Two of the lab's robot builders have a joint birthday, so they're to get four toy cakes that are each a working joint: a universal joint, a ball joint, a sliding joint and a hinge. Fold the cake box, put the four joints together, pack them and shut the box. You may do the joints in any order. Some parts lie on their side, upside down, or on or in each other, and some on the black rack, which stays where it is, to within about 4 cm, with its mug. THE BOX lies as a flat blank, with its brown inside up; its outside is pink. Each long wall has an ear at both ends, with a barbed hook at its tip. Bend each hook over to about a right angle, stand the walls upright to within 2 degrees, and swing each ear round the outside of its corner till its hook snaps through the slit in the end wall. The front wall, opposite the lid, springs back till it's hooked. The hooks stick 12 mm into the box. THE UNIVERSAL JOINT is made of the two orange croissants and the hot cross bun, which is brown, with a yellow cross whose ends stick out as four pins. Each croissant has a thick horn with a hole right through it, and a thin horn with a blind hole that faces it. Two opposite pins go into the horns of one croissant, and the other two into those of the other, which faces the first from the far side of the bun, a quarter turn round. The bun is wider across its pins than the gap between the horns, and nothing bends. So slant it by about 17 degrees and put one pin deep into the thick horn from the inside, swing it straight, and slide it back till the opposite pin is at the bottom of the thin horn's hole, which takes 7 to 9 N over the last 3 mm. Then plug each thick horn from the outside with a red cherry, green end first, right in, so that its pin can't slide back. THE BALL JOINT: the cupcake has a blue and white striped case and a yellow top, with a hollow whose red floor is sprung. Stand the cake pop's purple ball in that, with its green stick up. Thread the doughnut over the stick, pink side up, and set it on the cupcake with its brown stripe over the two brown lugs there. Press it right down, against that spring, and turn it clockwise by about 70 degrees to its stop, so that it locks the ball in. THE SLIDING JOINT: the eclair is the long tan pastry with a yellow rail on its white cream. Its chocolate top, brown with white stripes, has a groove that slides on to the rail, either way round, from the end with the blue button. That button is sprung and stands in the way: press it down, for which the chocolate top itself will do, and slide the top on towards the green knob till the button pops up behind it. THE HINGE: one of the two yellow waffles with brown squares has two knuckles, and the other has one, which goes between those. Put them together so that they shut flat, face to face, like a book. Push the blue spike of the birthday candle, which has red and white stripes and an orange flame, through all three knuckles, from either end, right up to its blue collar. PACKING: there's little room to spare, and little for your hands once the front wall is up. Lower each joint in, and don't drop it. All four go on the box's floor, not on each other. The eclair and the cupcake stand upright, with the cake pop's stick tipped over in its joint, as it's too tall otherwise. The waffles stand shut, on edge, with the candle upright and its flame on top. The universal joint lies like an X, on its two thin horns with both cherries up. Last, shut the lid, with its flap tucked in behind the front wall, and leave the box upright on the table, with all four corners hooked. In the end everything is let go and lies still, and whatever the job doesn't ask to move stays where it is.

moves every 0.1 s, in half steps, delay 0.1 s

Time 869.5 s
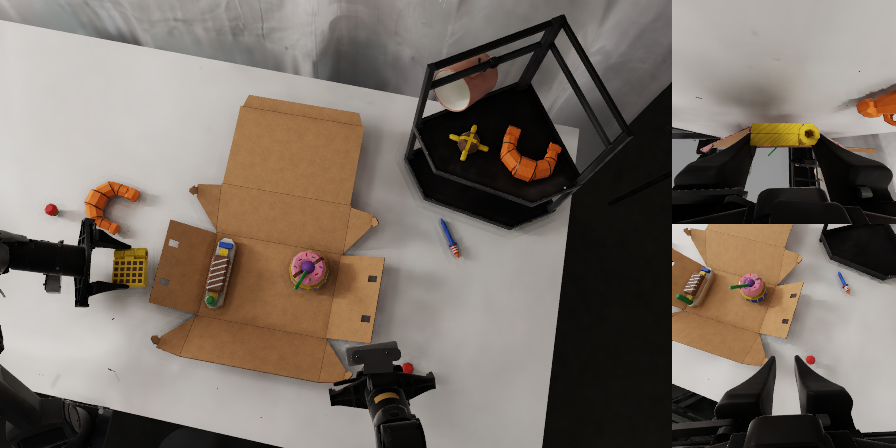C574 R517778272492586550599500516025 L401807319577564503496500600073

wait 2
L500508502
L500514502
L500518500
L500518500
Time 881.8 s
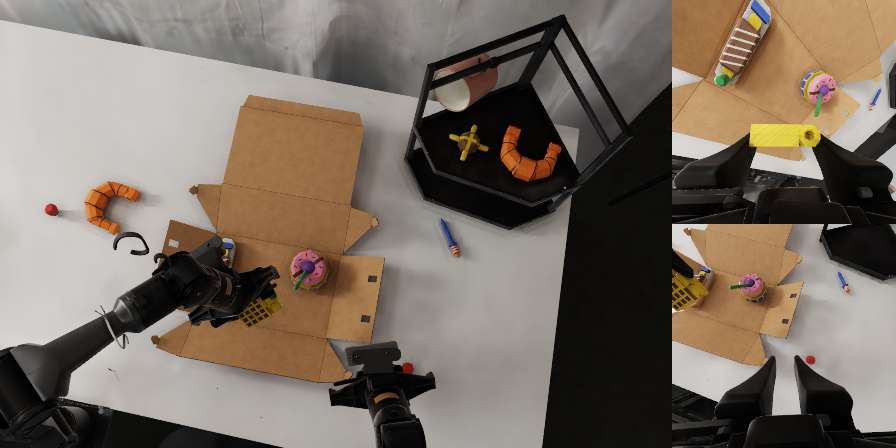C574 R517778272492586550599500516025 L466786296527596503587474541073

L531536493537518528490
L530526503540520524490
L529518509542520520490
L531512515545522516490
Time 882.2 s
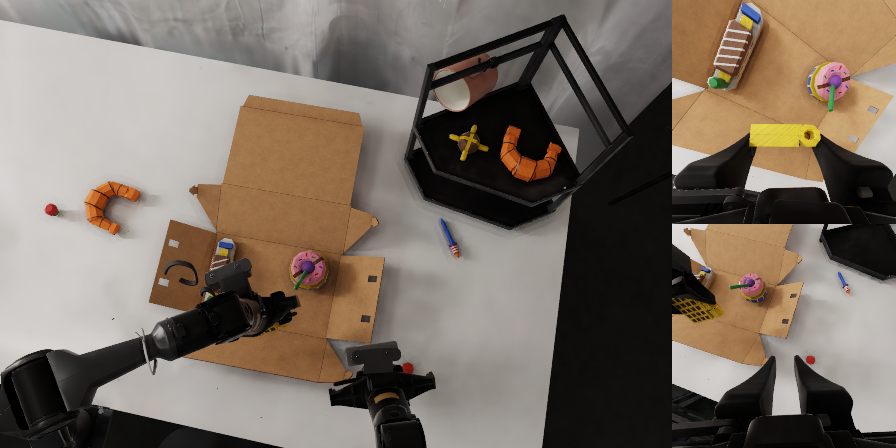C574 R517778272492586550599500516025 L469793293511598519595484526073

L534506517545524514490
L538502520545526512490
L540496522543528510490
L544492522543528508490
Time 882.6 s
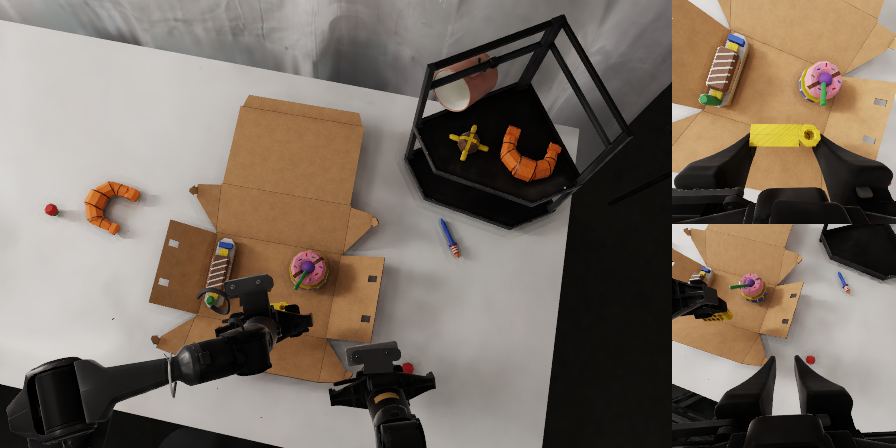C574 R517778272492586550599500516025 L473796295505592539599491509073

L548488523543530508490
L550484521543532508490
L553482517542532506490
L541482514530522503490
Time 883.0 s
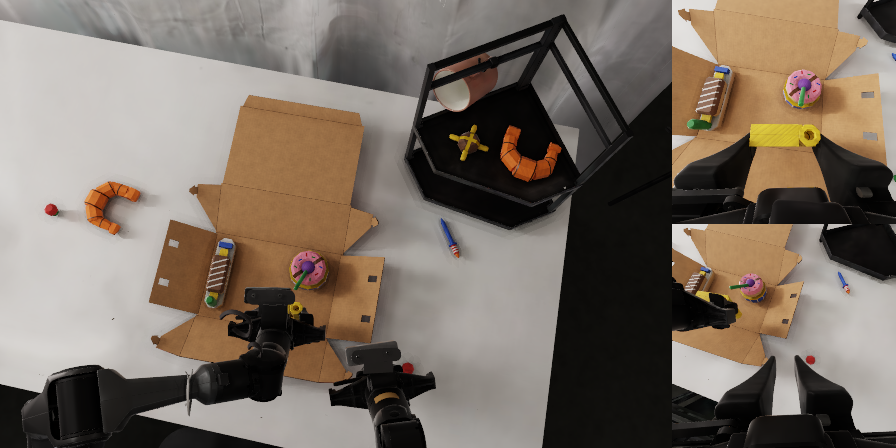C574 R517778272492586550599500516025 L478797297506582557600499491073

L531492511518514498490
L521502508511506495490
L518508506507504495490
L514512503504504496490
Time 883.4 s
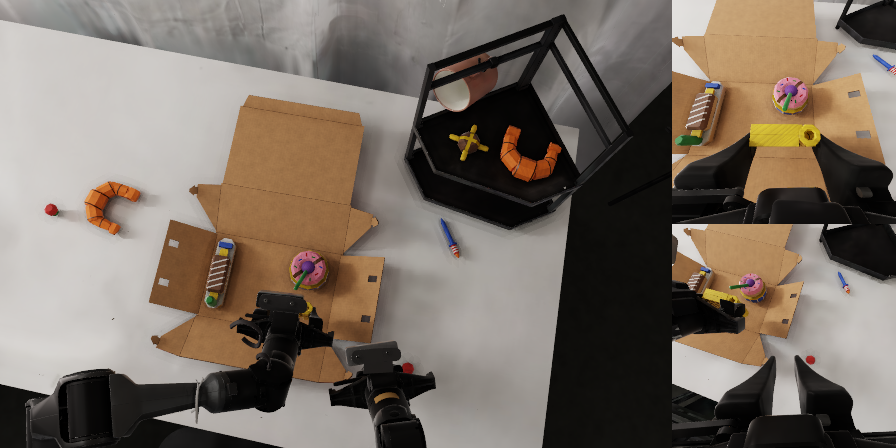C574 R517778272492586550599500516025 L481797298509578562599499486073

L510514503504504498490
L510514503504504498490
L510512503504504498490
L510508503504504498490
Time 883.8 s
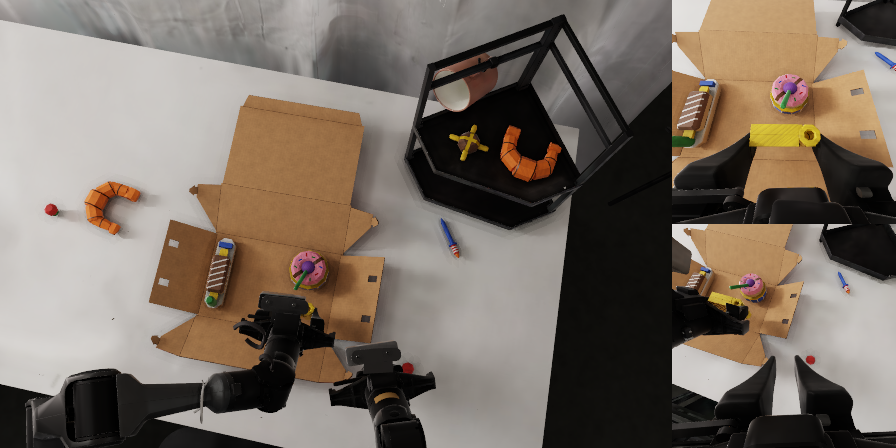C574 R517778272492586550599500516025 L482800298509578562599500485073

L510502503504504498490
L508498501504504496490
L508496501504504496490
L508496501
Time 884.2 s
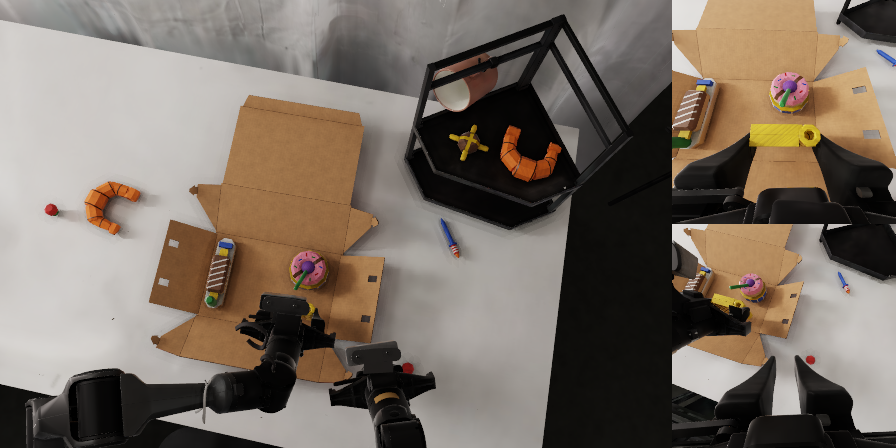C574 R517778272492586550599500516025 L482801298509577563599500485073

L508494503
L508494503
L508494503
L508494503
L508494503
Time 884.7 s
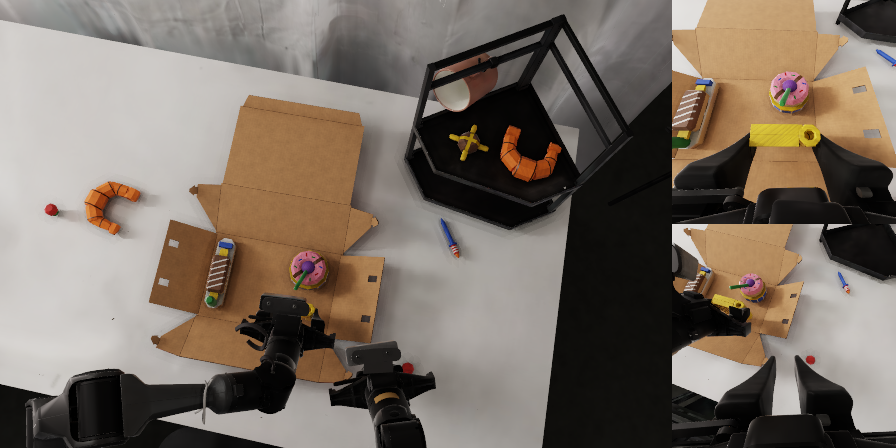C574 R517778272492586550599500516025 L482801298510577563599500485073

L508494501
L504496500
L502496500
hold
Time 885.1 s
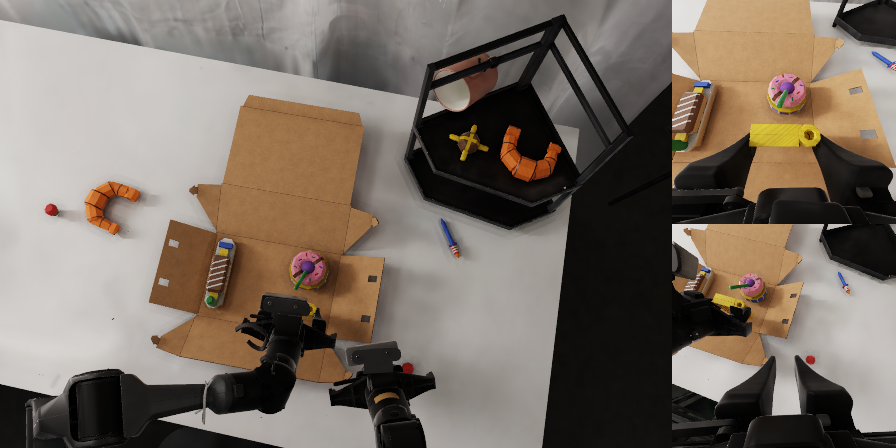C574 R517778272492586550599500516025 L482801298511576564599499484073

hold
L502510500
L502518500
L500524500
L500526500
L500522500
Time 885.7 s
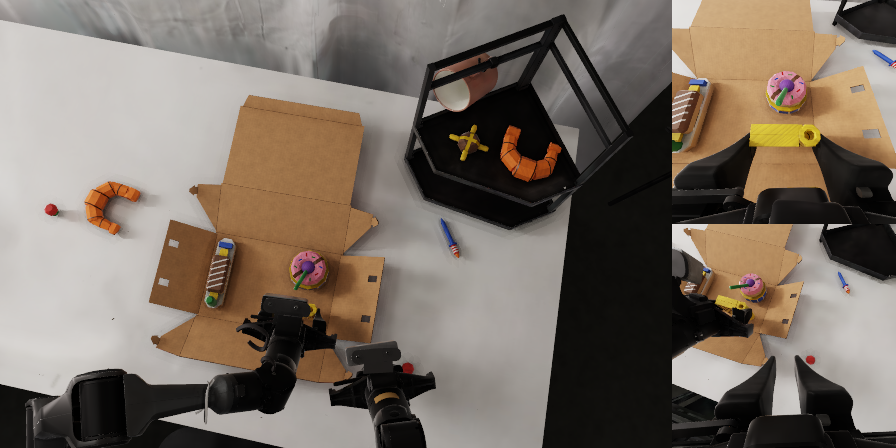C574 R517778272492586550599500516025 L483804298512576564599499483073

L500520500
L500520500
L500520500
L500516500
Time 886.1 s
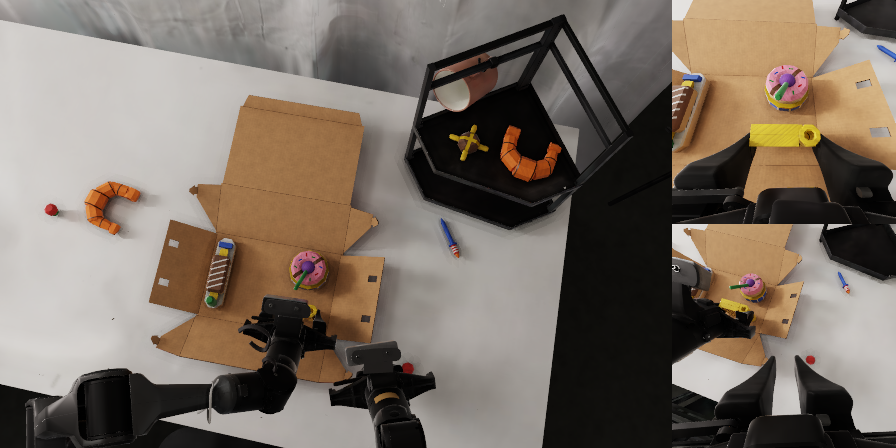C574 R517778272492586550599500516025 L483807298512576564599499483073

L500510500
L500506500
L500506500
L498506500
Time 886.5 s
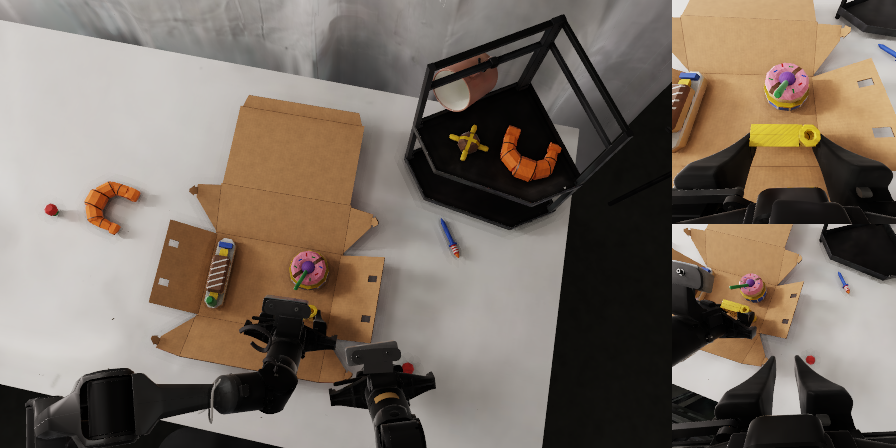C574 R517778272492586550599500516025 L483807299512576564599498483073

L500506500
L500506500
L498506500
L498506500
L500506500
L500506500
L498506500
L498506500
L498506500
R507498529498494500516 L498506500500500502523
R514498558496490500516 L498506500500500502523
R517492576496486500508 L498506500500500502519
R522494585500486502500 L497490488
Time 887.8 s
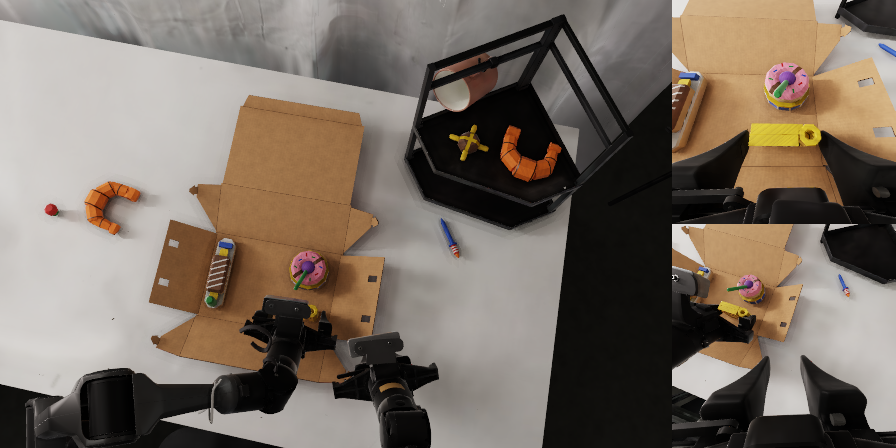C574 R519778278490588547598500520040 L483807299512576564599499483095

R532498585502488502500 L494476475
R538502584504488502500 L491462467
R528498565506492503500 L489464473
R534500562506492503500 L488452479498500500500
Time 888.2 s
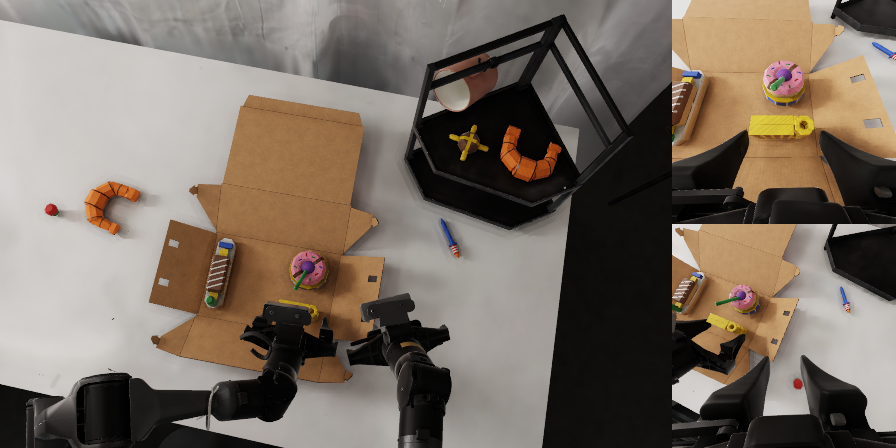C574 R524780290486588545597502526040 L483804294513576564598498482095

R544504565506494503500 L486444483496502498500
R553508571508494501500 L484432482494506497500
R541504554508496501500 L485446485496504498500
R545506551508496501500 L466454503494504503500
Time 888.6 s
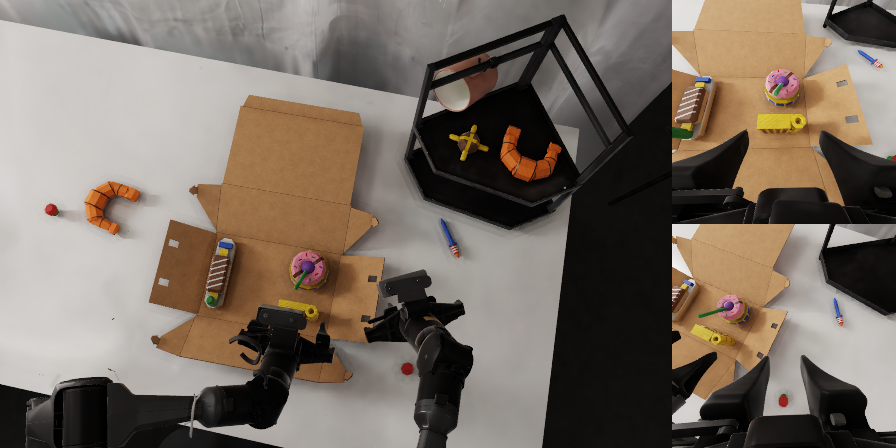C574 R531782300484587546596502529040 L482795292517577562598496479095

R555510554508496501500 L444458517491504507500
R567514559510496501500 L429456527489504511500
R552510547510498501500 L443464527491502507500
R554512543510498499500 L439470524491504507500
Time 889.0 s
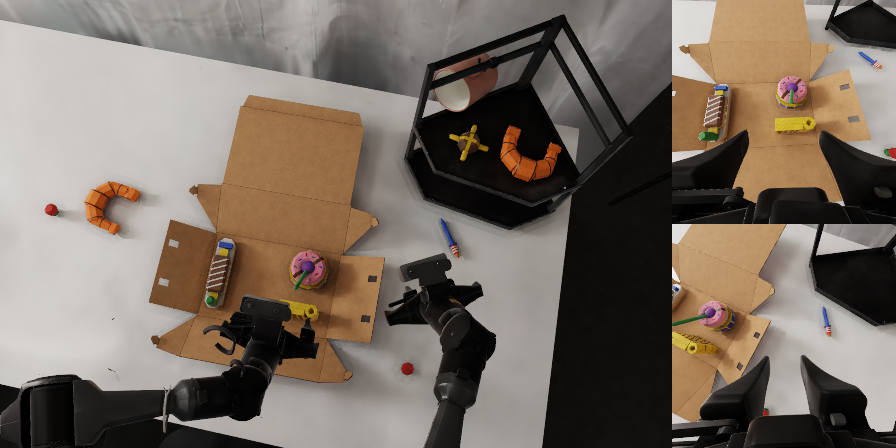C574 R539785307482586549595502531040 L474789295515580558597499477095

R560516544510498499500 L431474523489504509500
R572520547510498499500 L421472524487506509500
R557514538508500499500 L440476520489506505500
R557520534508500499500 L438480516489506505500
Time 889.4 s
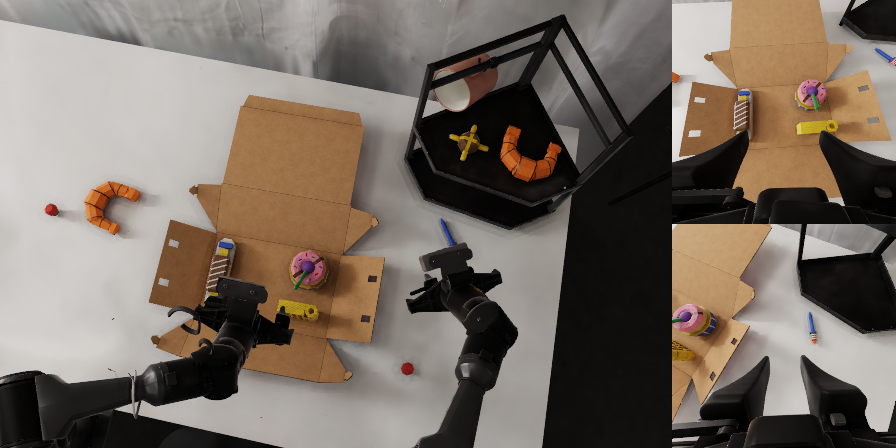C574 R549789314482584551595501532041 L462785300511584554597503475095

R561526532508500499500 L432480514490508503500
R571534535508498499500 L422478513488510503500
R558524528508500499500 L441482510492508501500
R537532530 L441484506492508501500
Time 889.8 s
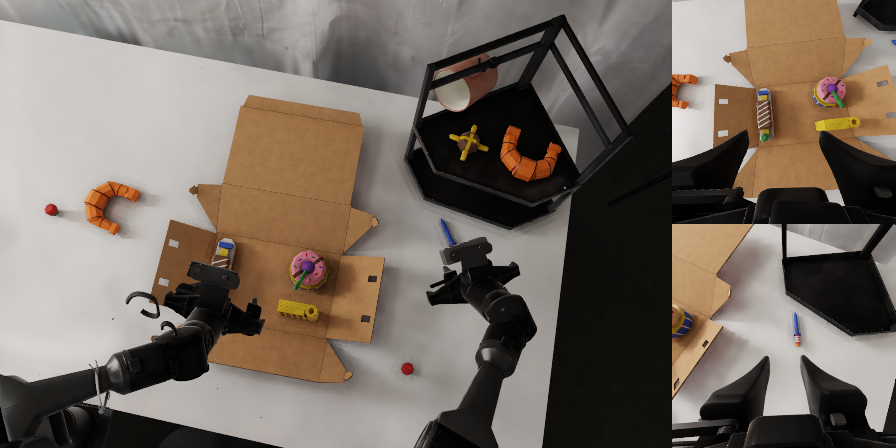C574 R558795318481583553595500533041 L450782302510587549596505471095

R521542532504498500500 L434484502490508499500
R515554536 L422484500490510499500
R511542527 L440486500492510499500
R506518519 L442488494494512497500
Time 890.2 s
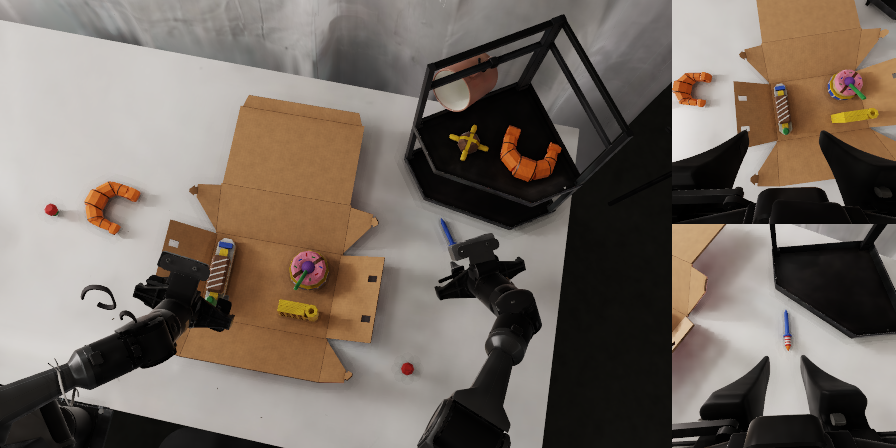C574 R561804322481582553594501533041 L438780303511589544594505467095

R503500512 L435488492494512495500
R501492510 L423488486495514493500
R501492508 L449490489496510496500
R499494508 L453492485501512494500
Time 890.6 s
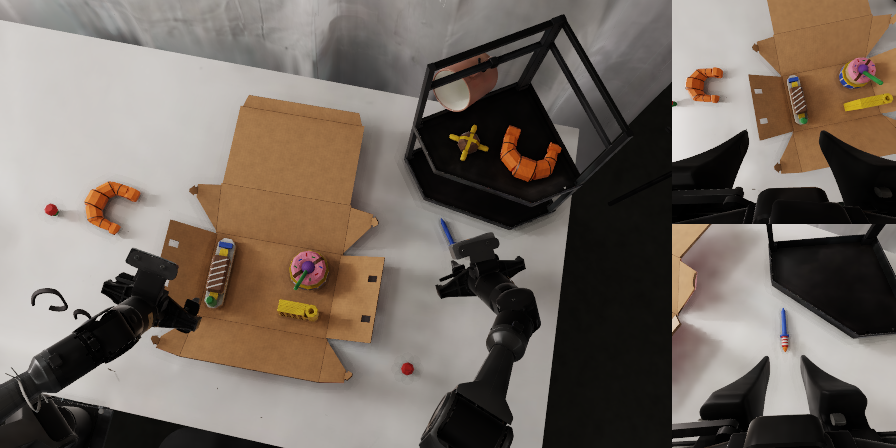C574 R561805322481582554594500533041 L426779301514590540592503461095

R499494508 L451494483501512492500
R499496506 L447494483503514492500
R500496504 L461494484503512492500
R500496504 L473494485505510490500
